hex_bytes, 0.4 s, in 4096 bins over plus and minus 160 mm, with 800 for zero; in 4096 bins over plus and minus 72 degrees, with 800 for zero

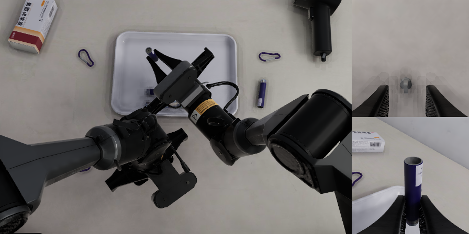R -27 770 386, -63 16 76, 72 -27 65, 12. L -38 824 180, 0 100 -1, -81 -1 -59, 30. Camera 856, 1 94 33, 100 -1 0

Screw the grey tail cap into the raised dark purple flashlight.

8037FD7FB800800800EF38097FE8267FF7F7800AF7
